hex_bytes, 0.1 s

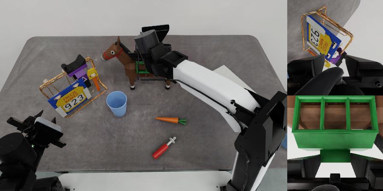R 32 452 486, -1 48 88, -100 -1 -1, 56. L -324 519 233, -13 36 92, -61 -76 21, 42. Camera 695, 0 85 52, 100 0 0

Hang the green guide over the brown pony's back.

83B7FF82E800800800D5C800800800800800800853
